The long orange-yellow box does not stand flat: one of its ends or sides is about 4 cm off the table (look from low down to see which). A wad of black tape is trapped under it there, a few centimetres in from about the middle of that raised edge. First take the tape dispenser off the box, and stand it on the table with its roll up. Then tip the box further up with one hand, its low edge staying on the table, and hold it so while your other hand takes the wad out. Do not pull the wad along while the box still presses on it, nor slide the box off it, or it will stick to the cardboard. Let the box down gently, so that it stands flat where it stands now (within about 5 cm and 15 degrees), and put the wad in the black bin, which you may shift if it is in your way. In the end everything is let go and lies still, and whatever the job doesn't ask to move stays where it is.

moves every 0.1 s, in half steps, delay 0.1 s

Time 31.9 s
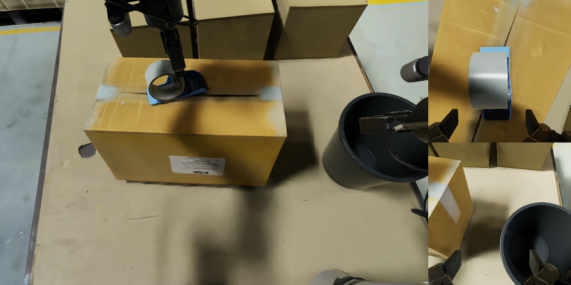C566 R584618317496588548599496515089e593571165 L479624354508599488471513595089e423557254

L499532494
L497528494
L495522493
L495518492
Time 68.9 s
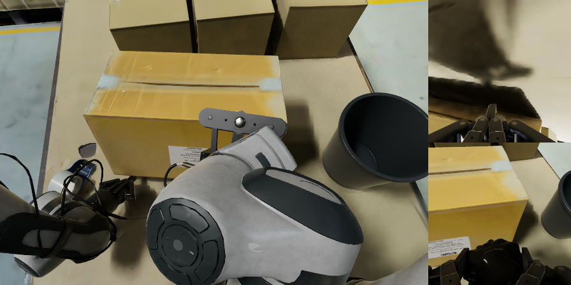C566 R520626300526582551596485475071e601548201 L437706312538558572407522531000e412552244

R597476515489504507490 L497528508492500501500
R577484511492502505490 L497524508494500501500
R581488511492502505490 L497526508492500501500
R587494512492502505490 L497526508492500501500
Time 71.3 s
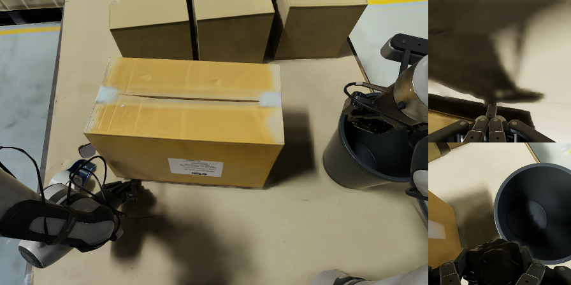C566 R583626320511596526594499466071e621561190 L436713311537566566407523529000e410556249

R588530532502502500490 L504500504
R570526526 L504500504
R572530528 L504500504
R575532533502500496490 L504500502
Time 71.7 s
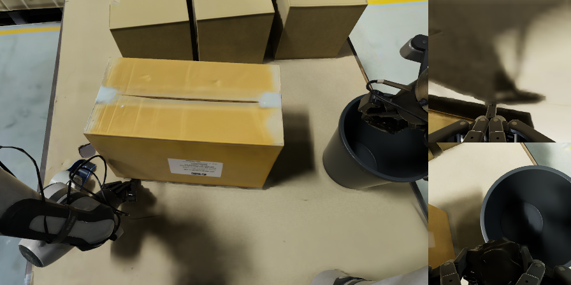C566 R593630323508596525593501464071e622562190 L436713311537566566407523529000e409556250

R587540538502502498490 L504500500
R572530530 L506498501
R570530530 L506498501
R564526528503500494490 L504498500
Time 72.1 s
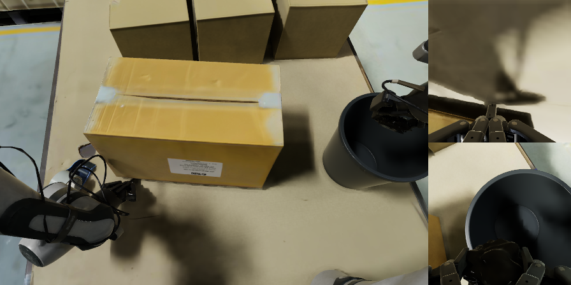C566 R602636326507597524593503463071e622561191 L436714311537566566407524528000e409556250

R564526528503500494490 L504498500
R560524525 L504498500
R554520525503500494490 L504498500
R540512520503500494490
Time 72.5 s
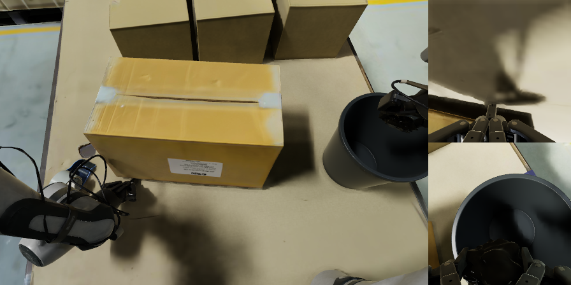C566 R609640328506597523593503462071e622559194 L436714311537566566407524529000e409556250

R537508517503500494490
R533508517503500494490
R533508517503500494490
R531508517503498494490
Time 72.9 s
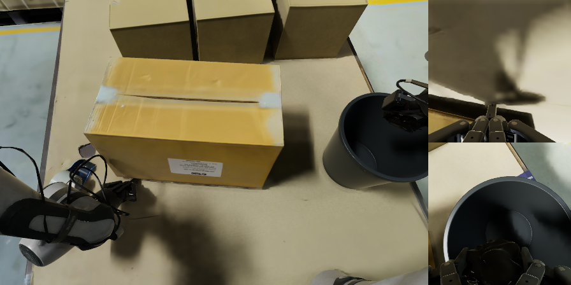C566 R613642329506597523592503461071e621558195 L437713311537566566407524529000e409556250

R531508517505498494490
R531508517505498494490
R527506516505498494490
R521502514505498494490
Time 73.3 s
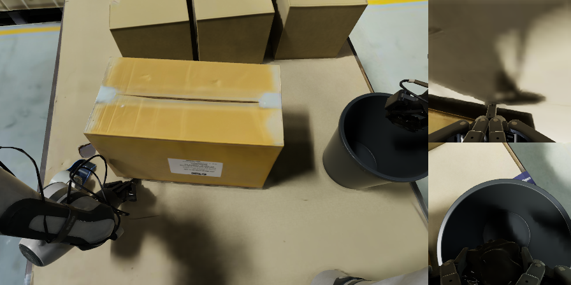C566 R615644330506597522592503461071e621557197 L437713311537566566407524529000e409556250

R515500511505498494490
R513498511505498494490
R511498511505498494490
R511498511505498494490
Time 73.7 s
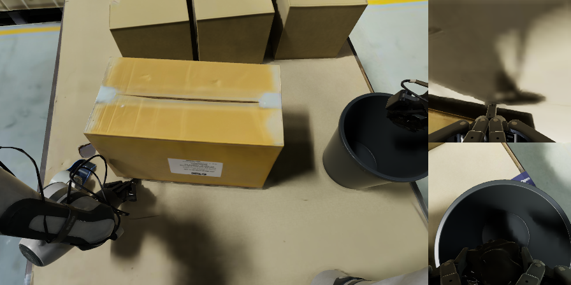C566 R616644331506597523592503461071e621557197 L437713311537566566407524529000e409556250

R509498509503498494490
R508500505
R506500503
hold
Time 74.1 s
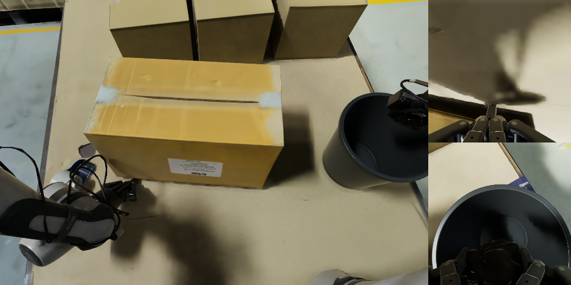C566 R617644332508597524592502462071e621557198 L437713311537566566407524529000e409556250

hold
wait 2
R501518494496494502490 L500500498494500499500
R499538490492488501490 L500500498488500501500
R497564486486480503490 L501502494478500502500
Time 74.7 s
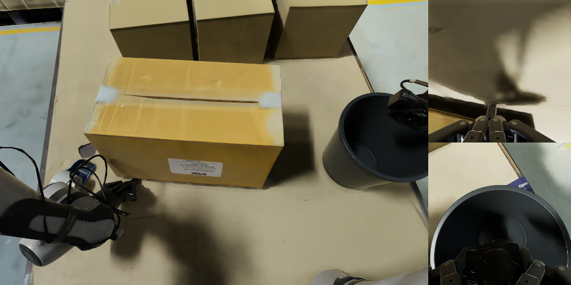C566 R618644332508597523593501463071e621556198 L437714311538566565407525529000e409556250

R491586483484474503490 L499502492470500503500
R487582485484476503490 L499504490470500503500
R485588483484474503490 L497504488469500505500
R485590483482472502490 L495504488469500505500
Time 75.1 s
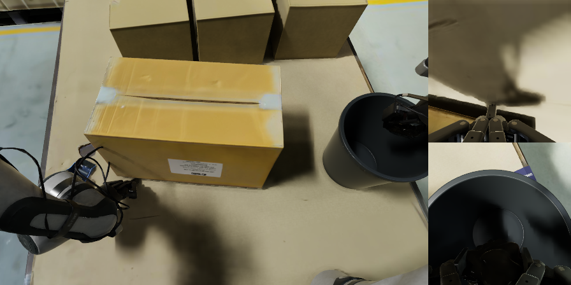C566 R619655329505598516596499473071e622555203 L437714311538573557408528526000e411555249

R485584483484472503490 L493504487471500506500
R487588483484474503490 L484508480473498508500
R487592485484474503490 L482512478475498506500
R487582487486478501490 L480514478479496506500
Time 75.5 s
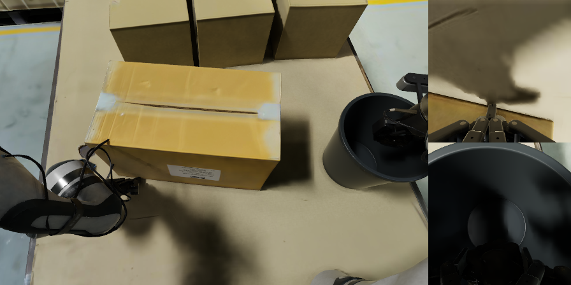C566 R619667327502600509599499486071e623554211 L439712311539579548408531524000e413554248

R487586489490484501490 L478516476481496506500
R489590493494488499490 L474516472481496506500
R489578493496492500490 L474518472483496507500
R489584493496496500490 L471518469485496509500
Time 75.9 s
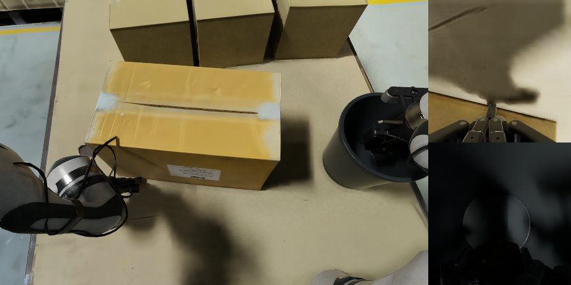C566 R619680326501600504600499494071e623552220 L440712311540581543408533522000e414554248

R488588495 L469518467485496509500
R488572495 L467520467487496509500
R490574495 L467520465487496507500
R490570495 L465520465489496507500
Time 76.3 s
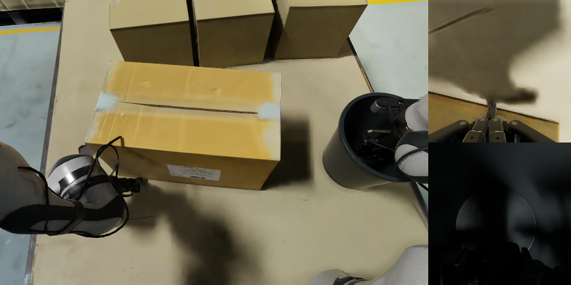C566 R619691326501600504600499495071e621551231 L441712311539582541408533522000e414554248

R488558495 L465520463489496507500
R486552497 L465520461489496507500
R486546501 L465520459489496507500
R488542503 L466520457489496507500
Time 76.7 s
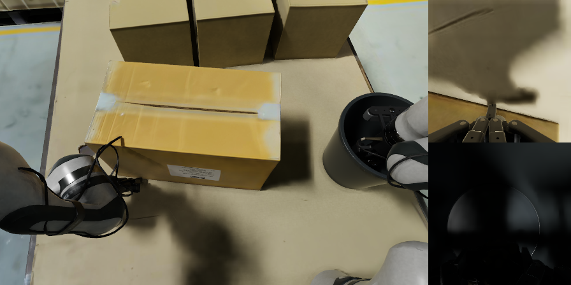C566 R619700325502600503600498498071e622552239 L441712310539582541408533521000e414554247

R484538503 L466520457491496507500
R482534504500504504490 L466518457491496507500
R477532506499506506490 L465518459491496507500
R475532506499506506490 L465516459491496507500
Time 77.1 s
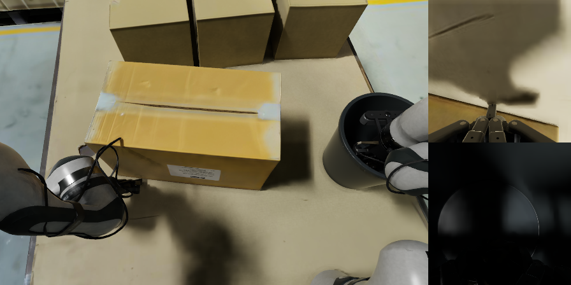C566 R621704324504600503600496498071e623553242 L441712309539583540408534521000e414554247

R475528506499506508490 L465516461491496507500
R473524506499506508490 L467516459491496507500
R475518506499506508490 L468516457491496507500
R475514506499506506518 L468516455491496507500
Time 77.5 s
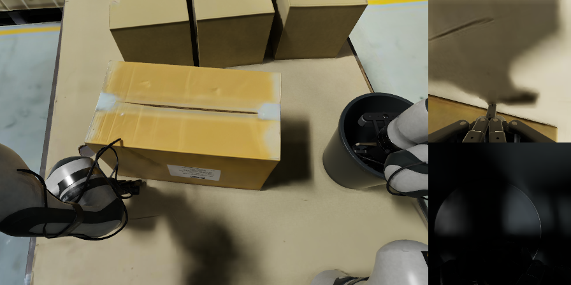C566 R620706324504600503600496498071e625555244 L440712309539583540408533521000e414553247

R475512506499506506518 L468516453493496507500
R476512504499506506518 L468516457493496507500
R478512504499506506512 L469516461493496507500
R480510502499504506500 L469516465493496505500
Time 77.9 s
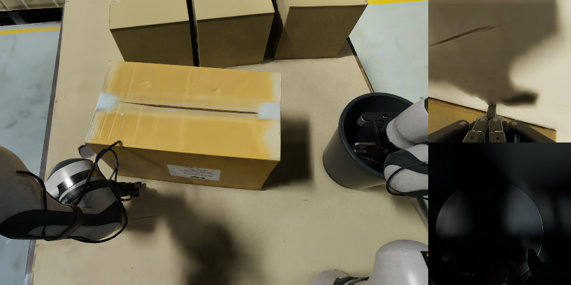C566 R620707325503600503600497497087e625555244 L440712307539583540408533521000e414553246

R486508503 L469516467493496505500
R494504501 L471516467493496505500
L471516467493496505500
L472514471495496506500
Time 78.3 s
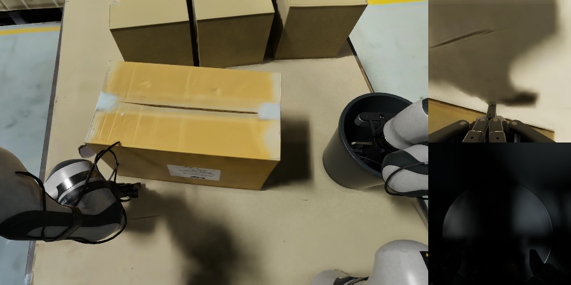C566 R617708326500600503600500496089e628557245 L439712306539584539408533520000e414553246

R504500496 L480510480495498506500
R504500496 L487506491
R504498496 L494504497
R502498496 L500502502
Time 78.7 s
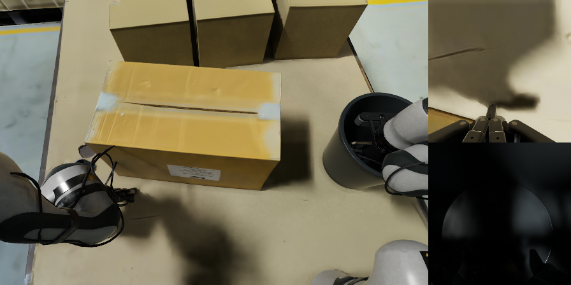C566 R617708325500600503600500496089e628557245 L436714302536585538407532518000e413553246

hold
L502500504
L502500504
L502500504
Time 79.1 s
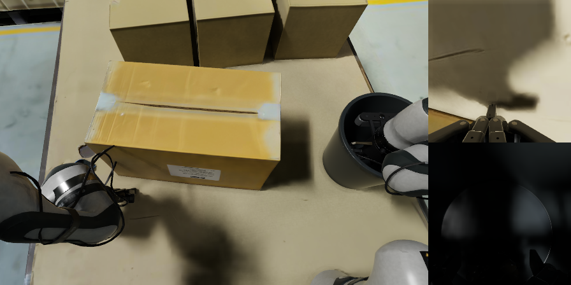C566 R617708325501600503600500496089e628557245 L436714302536585538407531518000e413553246

L502500504
L502500504
L504502502
hold
L504502498
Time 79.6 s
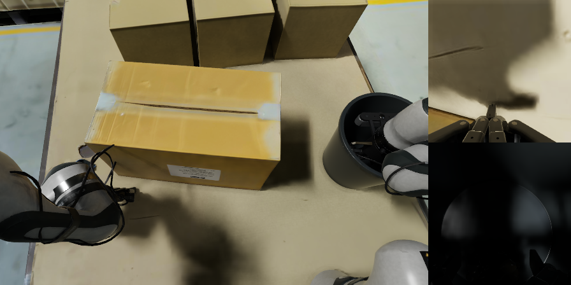C566 R617708325501600503600500496089e628557245 L436714303536585538407531518000e413553246

L504502498
L504502498
L502502498
hold
hold
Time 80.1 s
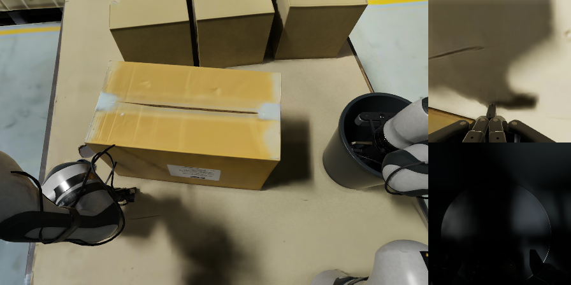C566 R618708325501600503600499496089e628557245 L436714303536585538407531519000e413553246

hold
hold
R498484498 L501494492500500500540
R498466498 L501486484500500500540
R500440498 L502478476498500500540
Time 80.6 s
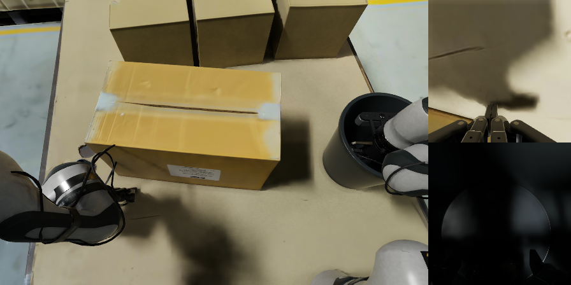C566 R617707325501600503600499495089e627556243 L437714303536585538407531519008e414553246

R502422496 L497472468498498500540
R505410494 L494464459496498500540
R505408492 L494458455496500502540
R503430490 L493458463496500502540
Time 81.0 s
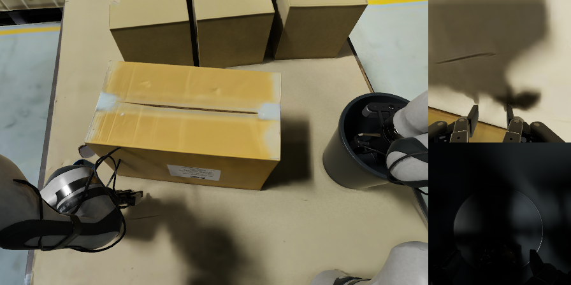C566 R617695326502600503600498494089e622552236 L438712300536586536407532518047e416551243

R501428494 L493458467498500502538
R496422496502496504500 L493460469498500502528
R492418501501496508500 L493466469498500500519
R488408505503496510500 L493468469498502500509
